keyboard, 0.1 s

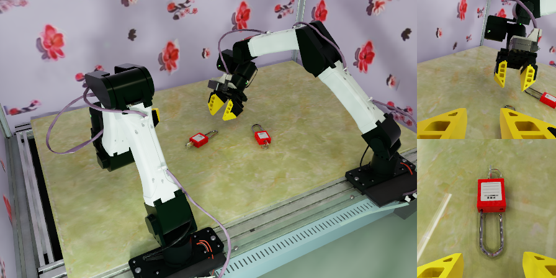R 34 631 1022, -51 63 -58, -73 4 68, 47. L -160 557 917, 62 -3 78, 76 -20 -61, 26. Camera 693, 0 58 81, 100 0 0

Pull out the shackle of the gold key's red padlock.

-
